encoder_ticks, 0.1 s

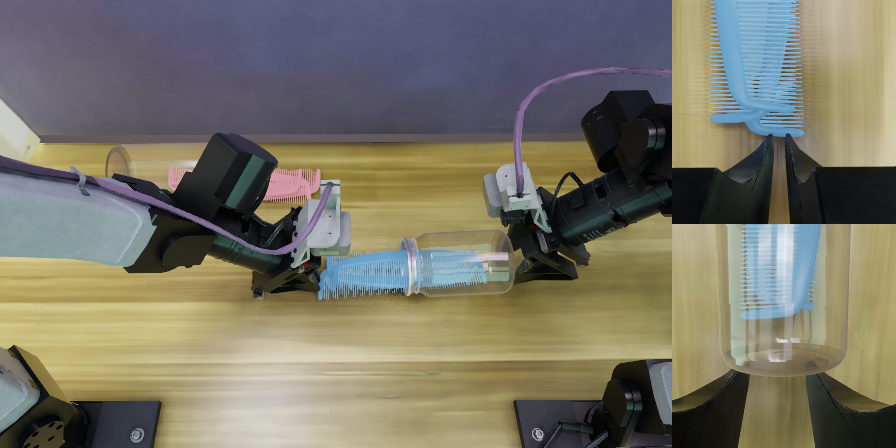R joints 2 79 42 -53 -39 -90, 198 -224 47, -2 63 -77, 100 3 -1, 41. L joints -43 90 34 5 34 35, 185 30 19, 0 -76 -65, -100 0 0, 8. Camera -72 1 572, 53 0 -85, 0 -100 0
2065,2951,2522,1447,1599,1024,41,1556,3071,2435,2101,2432,2441,8

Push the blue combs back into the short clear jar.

2101,2929,2510,1485,1595,1110,40,1556,3074,2432,2103,2426,2436,8
